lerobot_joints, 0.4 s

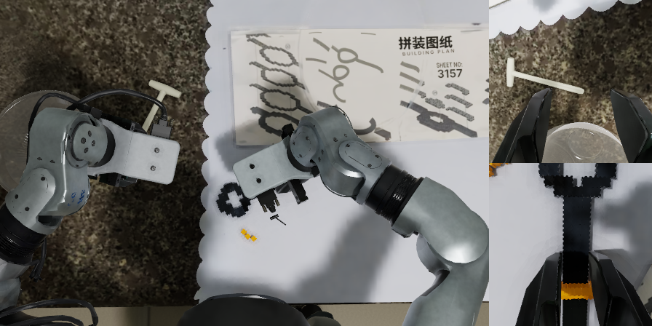R joints -91 -41 73 10 18 24 74, 287 -30 13, -14 29 -95, 91 41 -1, 18. L joints -83 74 -46 -11 -8 34 -92, 292 155 114, 12 -26 -96, -96 20 -17, 46. Camera 106 12 867, 23 1 -97, 2 -100 0
{"right_j1.pos": -90.7, "right_j2.pos": -41.3, "right_j3.pos": 73.0, "right_j4.pos": 10.4, "right_j5.pos": 18.1, "right_j6.pos": 23.9, "right_j7.pos": 73.5, "right_grip.pos": 22, "left_j1.pos": -83.0, "left_j2.pos": 74.2, "left_j3.pos": -46.4, "left_j4.pos": -10.8, "left_j5.pos": -7.8, "left_j6.pos": 33.7, "left_j7.pos": -91.9, "left_grip.pos": 56}

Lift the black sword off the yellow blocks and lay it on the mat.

{"right_j1.pos": -90.8, "right_j2.pos": -41.0, "right_j3.pos": 73.2, "right_j4.pos": 11.1, "right_j5.pos": 17.8, "right_j6.pos": 23.7, "right_j7.pos": 73.5, "right_grip.pos": 14, "left_j1.pos": -87.4, "left_j2.pos": 73.3, "left_j3.pos": -54.3, "left_j4.pos": -12.0, "left_j5.pos": -8.0, "left_j6.pos": 30.5, "left_j7.pos": -92.0, "left_grip.pos": 55}
